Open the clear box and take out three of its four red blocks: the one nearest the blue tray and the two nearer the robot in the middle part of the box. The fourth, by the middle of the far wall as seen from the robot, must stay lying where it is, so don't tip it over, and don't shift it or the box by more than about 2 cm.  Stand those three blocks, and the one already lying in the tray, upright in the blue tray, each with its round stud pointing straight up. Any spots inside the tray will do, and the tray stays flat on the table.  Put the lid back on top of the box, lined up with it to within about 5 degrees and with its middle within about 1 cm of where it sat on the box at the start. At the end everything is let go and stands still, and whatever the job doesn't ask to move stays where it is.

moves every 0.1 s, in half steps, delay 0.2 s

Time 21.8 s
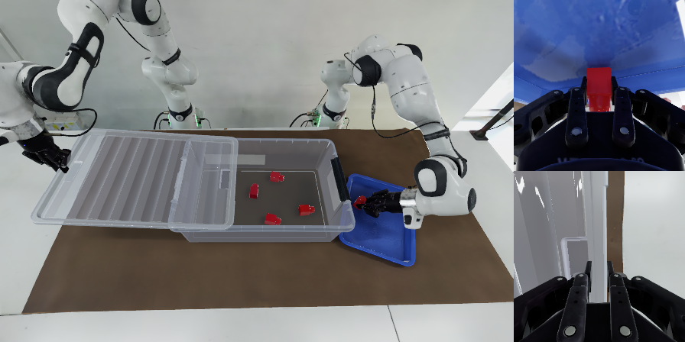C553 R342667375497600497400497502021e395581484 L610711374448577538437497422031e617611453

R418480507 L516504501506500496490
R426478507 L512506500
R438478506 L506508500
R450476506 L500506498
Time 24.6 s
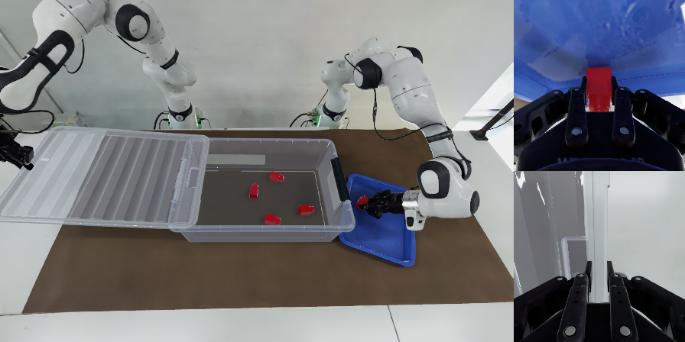C553 R317665375497600499400497500021e388587475 L612711374450576541438500422031e617613452

R502500504
R502500504
R502500504
R502500504
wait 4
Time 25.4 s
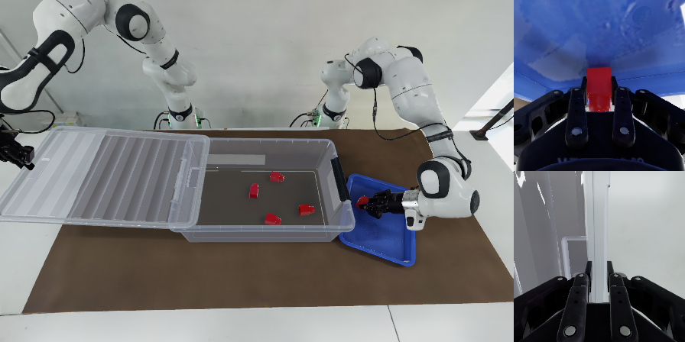C553 R318665376497600499400497500021e388587475 L612711374450577540438500422031e617613452

hold
hold
L500500500500500500527
L500498500500500500527
L500498500500500500527
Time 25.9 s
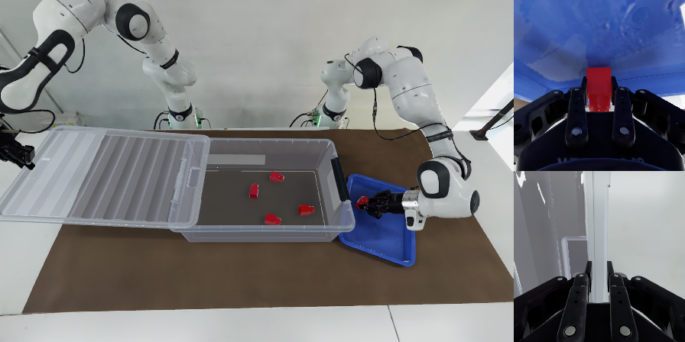C553 R318665376497600499400497500021e389587475 L612711374450577540438500422031e617613452

L500498500500500500517
L504476496500500500506
L508452490
L498412496502496496500
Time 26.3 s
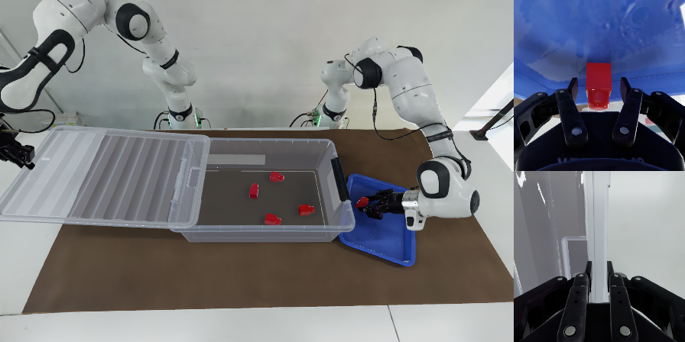C553 R318665376497600499400497500021e389587475 L612711374450577540438500422058e617612453

L488380502504494494500
L467358513506490490500
L453350522506490488500
L439352530507490486500
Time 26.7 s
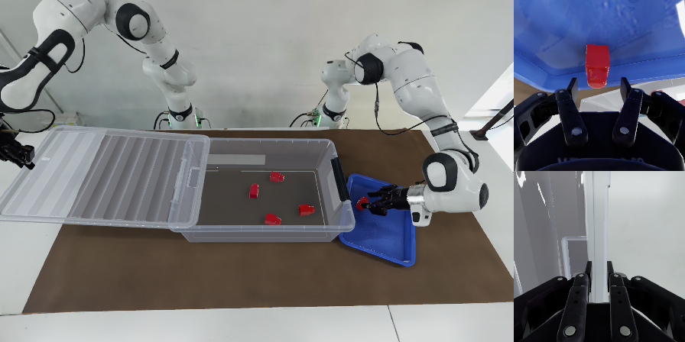C553 R318665376497600499400497500021e389587475 L611697374450577539440502420059e617607456

L433358537507488486500
L422370543509488486500
L414382549508486488500
L412412547508486488500
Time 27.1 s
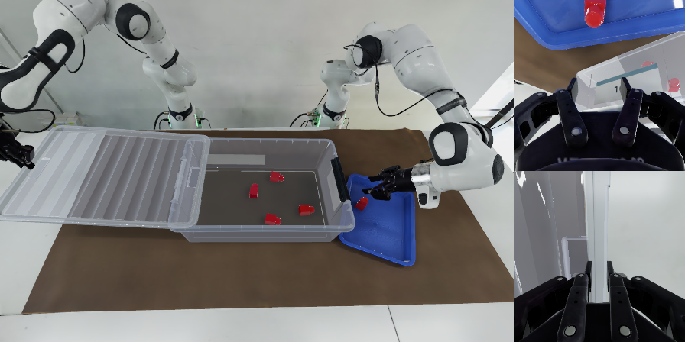C553 R318665376497600499400497500021e389587475 L602675376453580537445507417059e614598465

L414440543508488490500
L414468539508488490500
L413488533506488490500
L413506529506488490500
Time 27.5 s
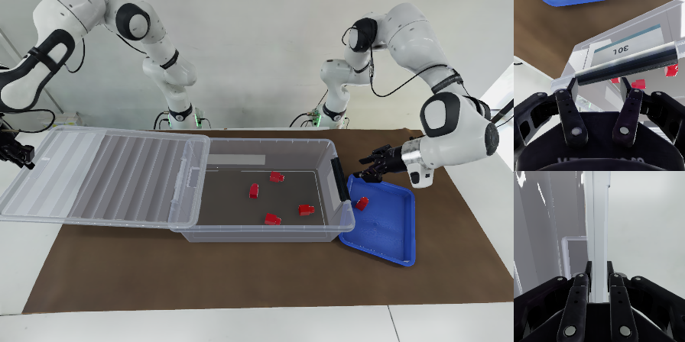C553 R318665376497600499400497500021e389587475 L589662382455581537451512414059e610591473

L411514529504488490500
L413522529504490490500
L415528529504488490500
L419534529504488492500
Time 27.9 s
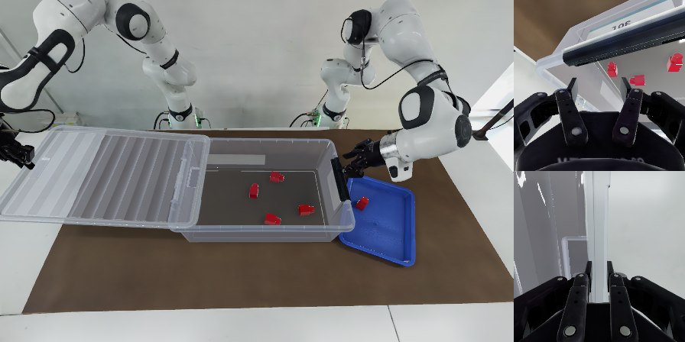C553 R318665376497600499400497500021e389587475 L575663385457582537456517412059e607588477

L423540529504488492500
L427546529502488492500
L429550527502488492500
L433554527502488492505
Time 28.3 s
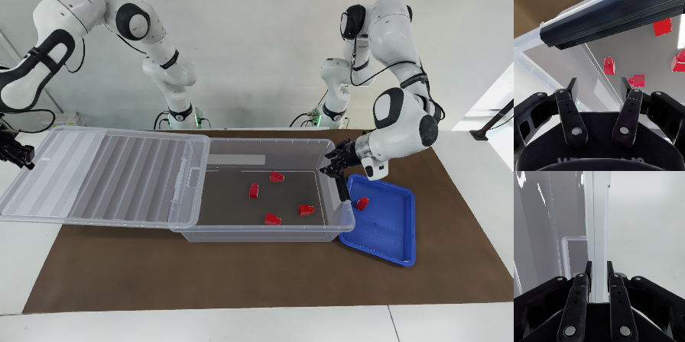C553 R318665376497600499400497500021e389587475 L563669389459584536461520410059e604587480

L435556528504488492505
L439558526504488494505
L439560526502488494500
L439562524502488494500
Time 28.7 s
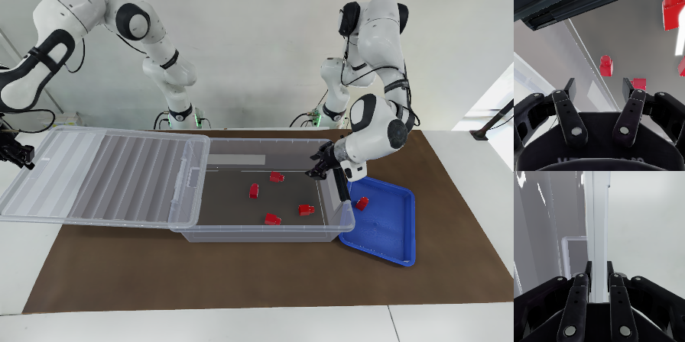C553 R318665375497600499400497500021e389587475 L553678393461585536466523409064e601587481

L439564524502488494500
L441560520504488496500
L447554516504488498500
L454548508504488498500
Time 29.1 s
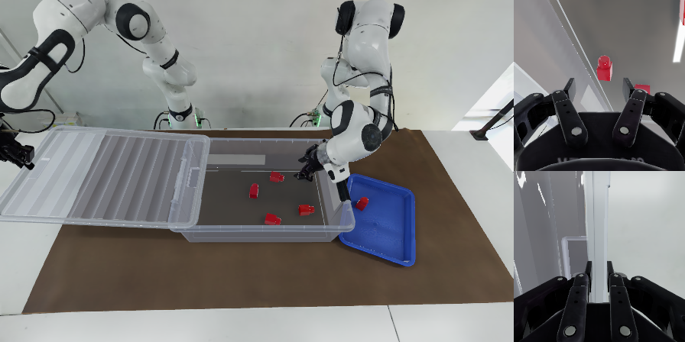C553 R318665375497600498400497500021e389587475 L544688397464587534470524408064e598587482

L464534501504490500500
L468528497504490502500
L468524495504492502500
L470524495502492502500
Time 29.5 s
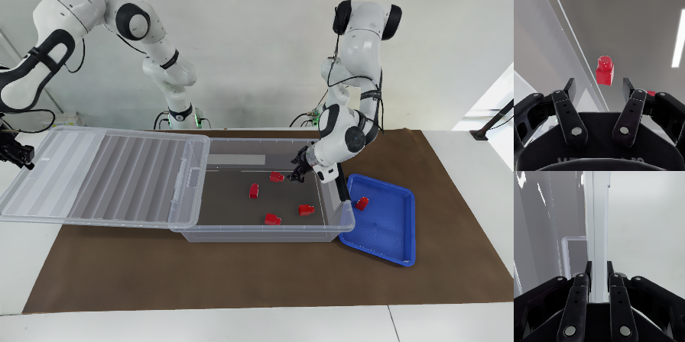C553 R318665375497600498400497500021e389587475 L540694400465587534473526407064e596587482

L470522495502492502500
L470522495504492502500
L470520495504492502500
L472520495504492504500
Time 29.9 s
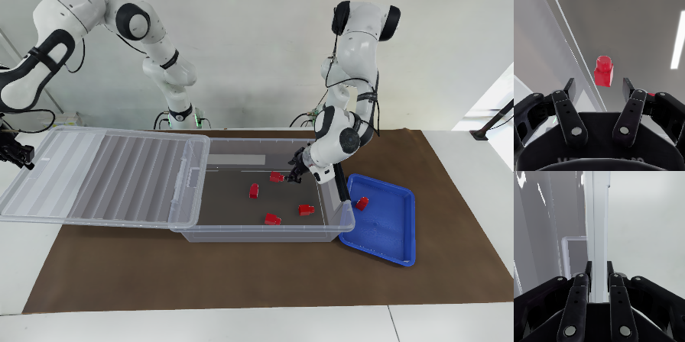C553 R318665375497600498400497500021e389587475 L538696401466588534475526407064e596587482

L472520493504492504500
L476516493504492504500
L480512491502492504500
L482508489502494504500
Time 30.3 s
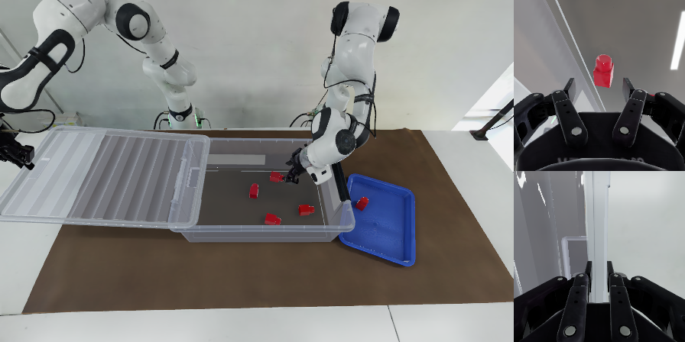C553 R318665375497600498400497500021e389587475 L536698401466588534475526407064e595588481

L482506489502494504500
L484504491504494504500
L484504489504494504500
L486506489
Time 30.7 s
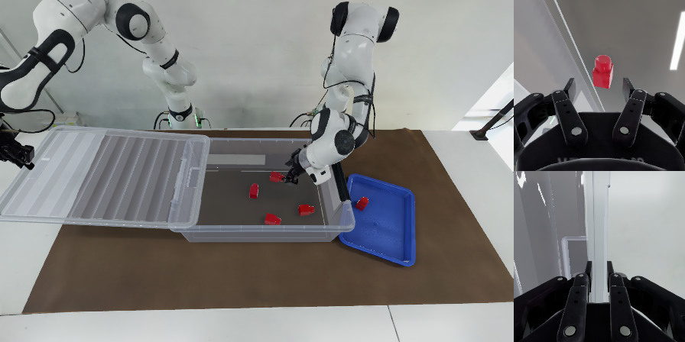C553 R318665376497600498400497500021e389587475 L536699401465587533476526406064e595588481

L490506490
L494502490
L498498490
L500496492
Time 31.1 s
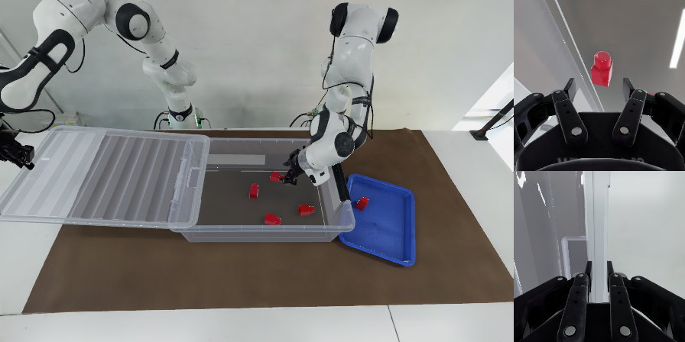C553 R318665376497600498400497500021e389587475 L534700401463587534478527406064e594589480

L500496496
hold
L502498504
L502498506
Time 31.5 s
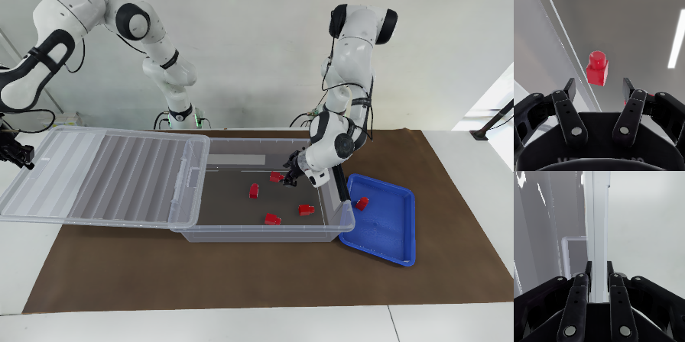C553 R318665376497600498400497500021e389587475 L534700399463587533478526406064e594589480

L502498504
hold
hold
hold
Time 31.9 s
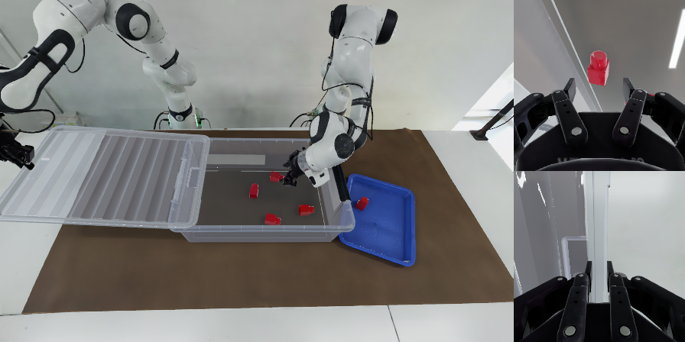C553 R318665376497600498400497500021e389587475 L534699400463587534478527406064e593589479

L496510506
L490520512500498498500
L481534517
L475544521
L475546519
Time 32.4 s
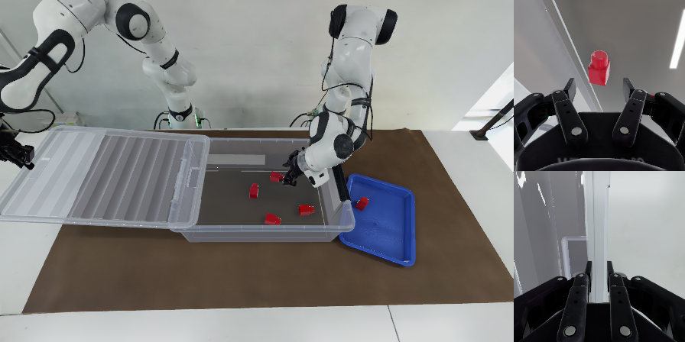C553 R318665376497600498400497500021e389587475 L533700401464586535478528407064e593590479

L479544519498496498500
L483536517
L487528516
L489524514
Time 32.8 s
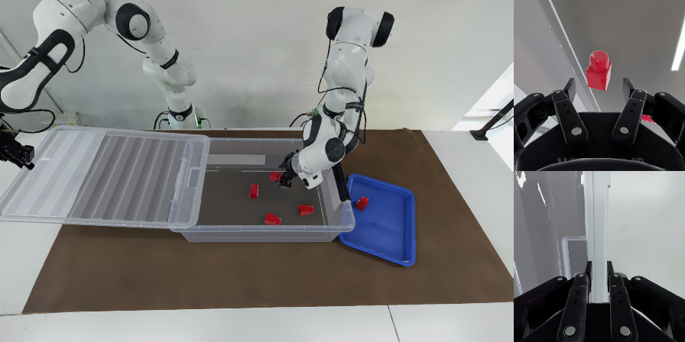C553 R318665376497600498400497500021e389587475 L530706403464587535479529407064e591591478

L491522514
L491522514
L491524514
L494520512
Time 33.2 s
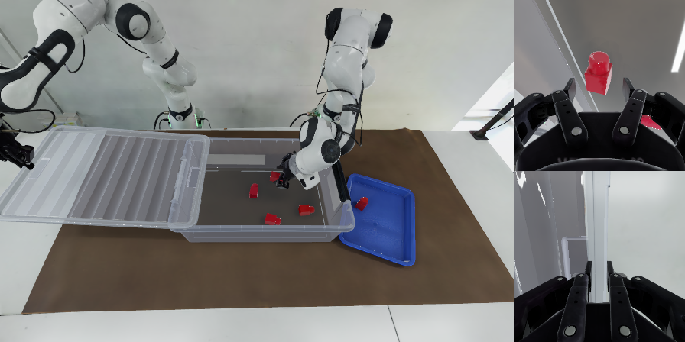C553 R318665376497600498400497500021e389587475 L528709404464587535479529407064e590592478

L496516510
L498510508
L498508508
L498506508
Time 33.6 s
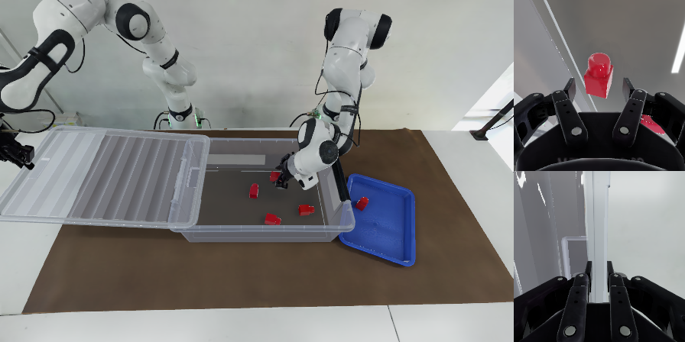C553 R318665376497600498400497500021e389587475 L528711404464587535480529407064e589592477

L500500506
L504496504
L504492502498500500460
L506490502498500500460
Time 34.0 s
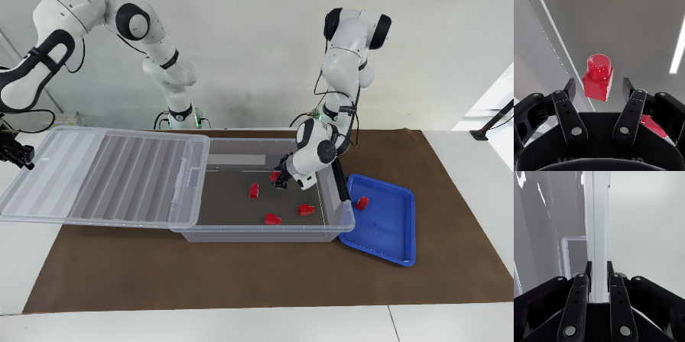C553 R318665376497600498400497500021e389587475 L527712405464587534480528406064e589592478

L504492502500500500460
L504494502500500500460
L504498500500500500466
L502502500500500500466
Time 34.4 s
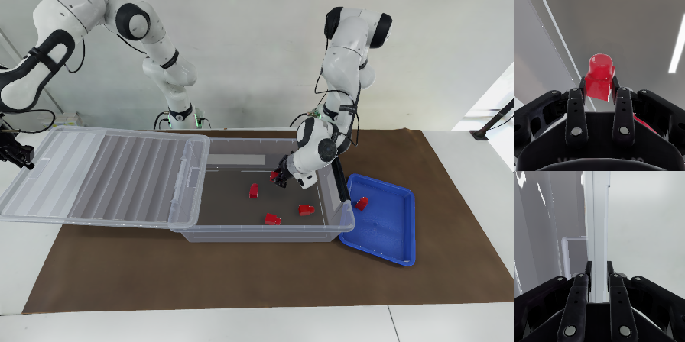C553 R318665376497600498400497500021e389587475 L527711405464587533480528406035e590591478

L500502500500502500466
hold
hold
hold
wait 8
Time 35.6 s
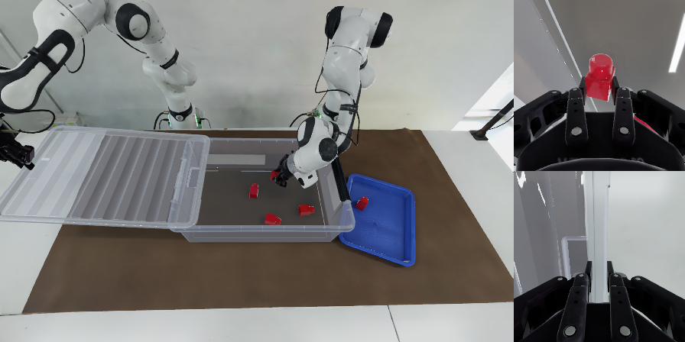C553 R318665376497600498400497500021e389587475 L527711406464587533480528406035e590591479

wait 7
L506478494498502502490
L510456492494506504490
L523428483486514509490
L537404481479522515490
L549394478473528519490
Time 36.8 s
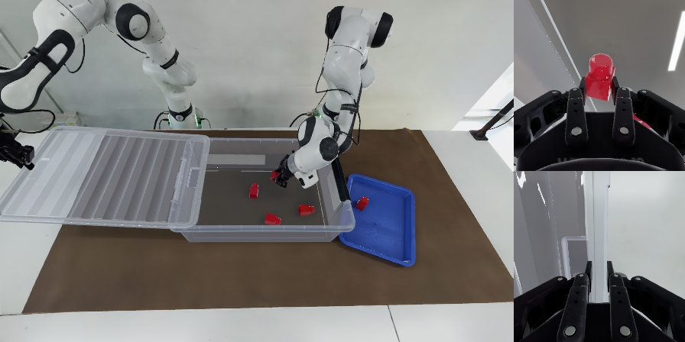C553 R318665375497600498400497500020e389587475 L528708403464588531477524406035e592590480

L557394478469532521490
L561404480467534521490
L561414486465534521490
L560422490465534519490
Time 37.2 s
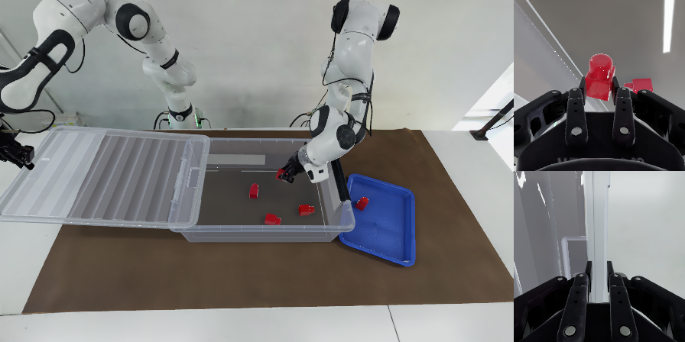C553 R318665375497600498400497500020e389587475 L534693396459588523460506408035e597586484

L560426492465534519490
L558428490463534519490
L558430488463534519490
L559432486463532519490
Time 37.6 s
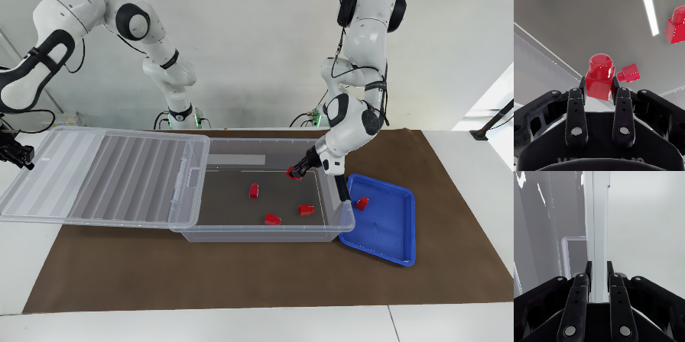C553 R318665375497600498400497500020e389587475 L544682390455588514444485419035e602583489

L557434484463532521490
L557438482461532521490
L557440480461532521490
L559444480461530519490
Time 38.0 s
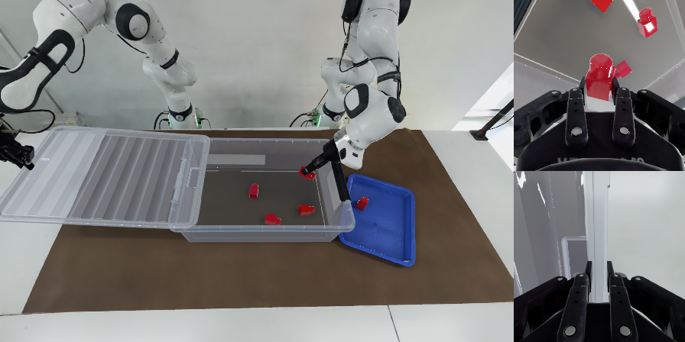C553 R318665375497600498400497500020e389587475 L554673384451587505432465435035e606581493

L559446478461530517490
L561450474459530516490
L561452470459530516490
L561456466457530514490
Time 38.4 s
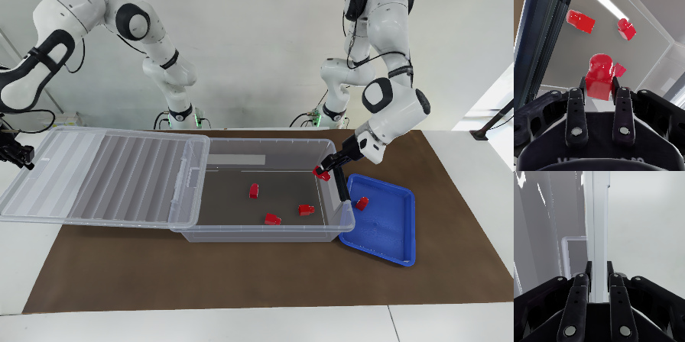C553 R318665375497600498400497500020e389587475 L564666378446584497425450457035e609580496

L561458462457530514490
L560462460456530512490
L560466458456530512490
L560476456456528510490
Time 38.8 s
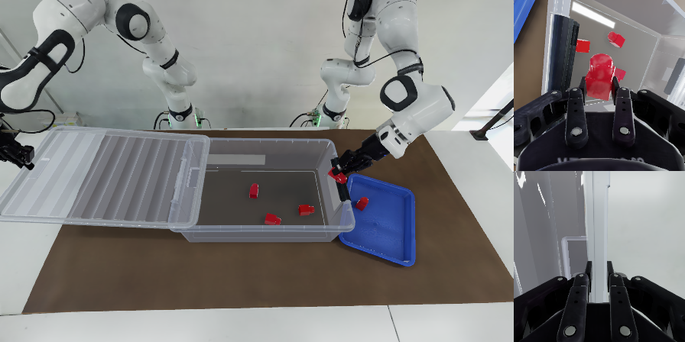C553 R318665375497600498400497500020e389587475 L576661372441580488422440482035e611579496

L558484452456528510490
L556496448454528508490
L556506444454528508490
L554520444454526506490
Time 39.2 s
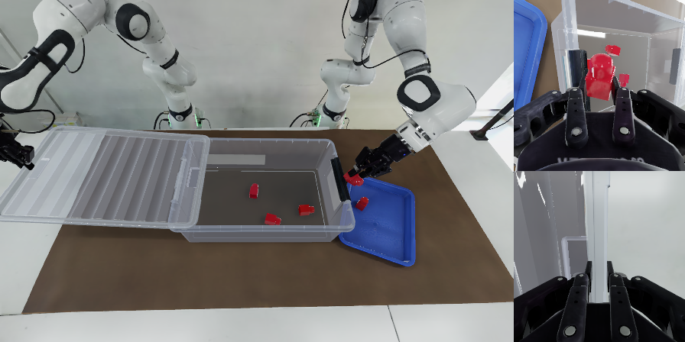C553 R318665375497600498400497500020e389587475 L586658366437575480423437510035e613580495

L552530442454526504490
L548542444452524504490
L544552444452524502490
L542562444452522502490
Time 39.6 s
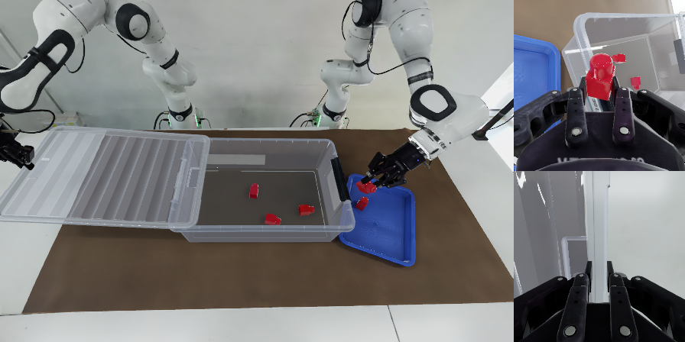C553 R318665375497600498400497500020e389587475 L596662360432568472427442536035e614582490

L540568445452520500490
L538572445452518498490
L536574447452516498490
L534574447454514498490
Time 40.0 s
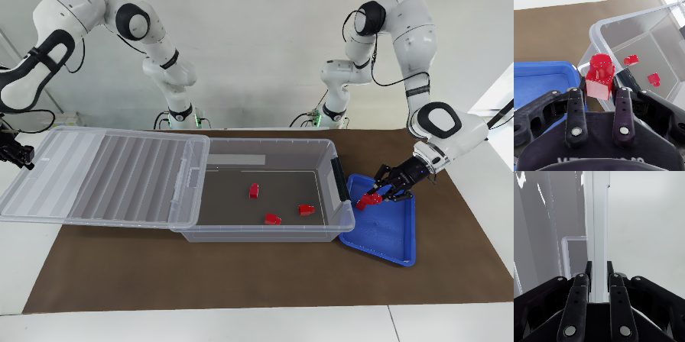C553 R318665375497600498400497500020e389587475 L602673354428561466433454558035e616585482

L534574447454514498490
L532574445454514496490
L532574445454514496490
L528576447456514498490
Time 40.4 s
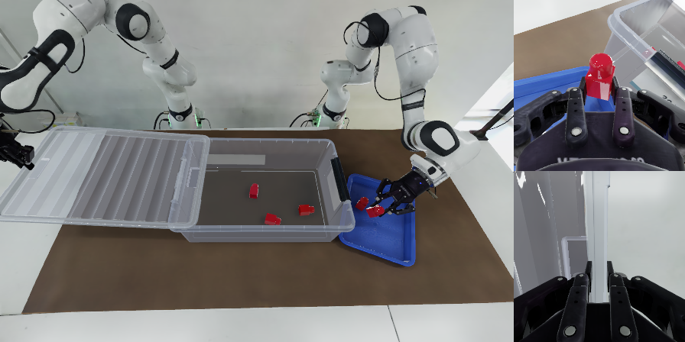C553 R318665375497600498400497500020e389587475 L608685349427555459438471573035e618591474

L526574449458512498490
L518552459470508501490
L513546464476504501490
L509538468480502503490
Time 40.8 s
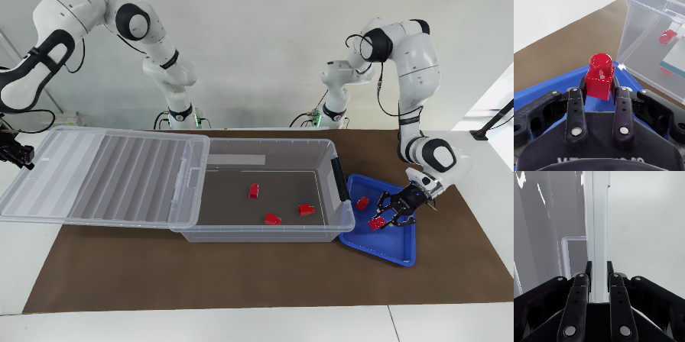C553 R318665375497600498400497500020e389587475 L613697344425549455444489582035e621598465

L505534470480502503490
L505528474484500503490
L503526478488500504490
L501520480492498504490
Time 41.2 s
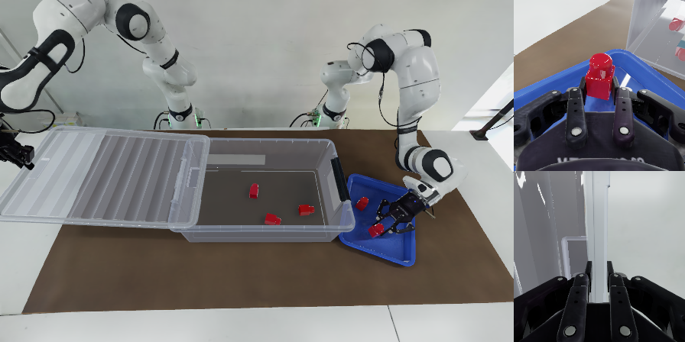C553 R318665375497600498400497500020e389587475 L615704341425546453446497584035e623603461

L499516482492498504490
L499514482494498506490
L499512484494498506490
L499514484494496506490
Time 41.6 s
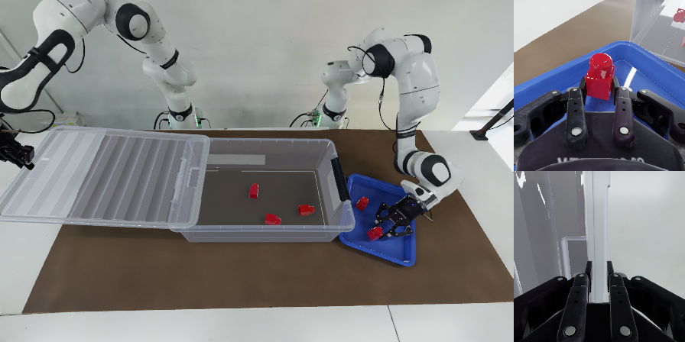C553 R318665375497600499400497500020e389587475 L615708341424546453447499585035e624605459

L501514484494496506490
L499508484494496506490
L499502486496496506490
L499496486496496506490
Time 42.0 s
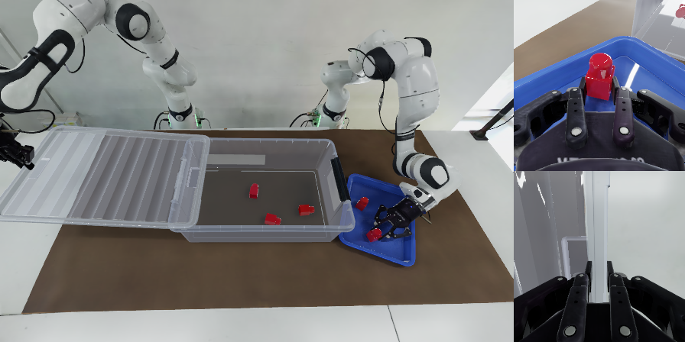C553 R318665375497600499400497500020e389587475 L616711340424545453447500585035e624607457

L499494486496496506490
L496494488496496506490
L496494488496496506490
L496498490
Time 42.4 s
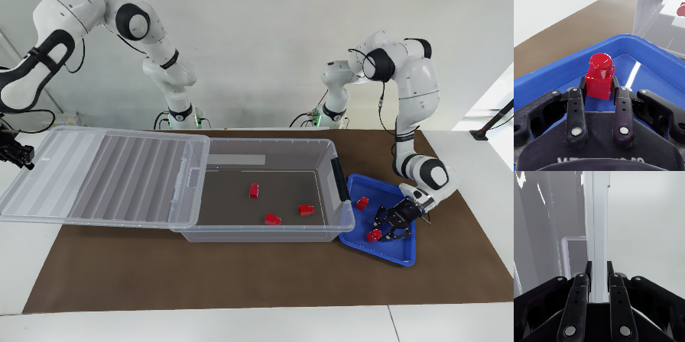C553 R318665375497600499400497500020e389587475 L616711340424544452447500585035e625607457

L498500494
hold
hold
hold
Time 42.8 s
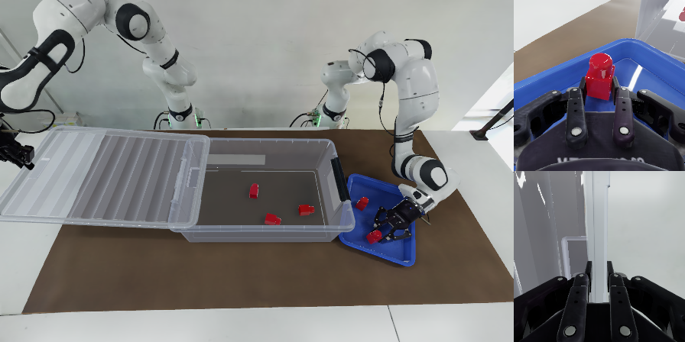C553 R318665375497600499400497500020e389587475 L615710338424542451445500584035e625608457

hold
hold
L502500500500500498524
L502500500500500498524
L502500500500500498524
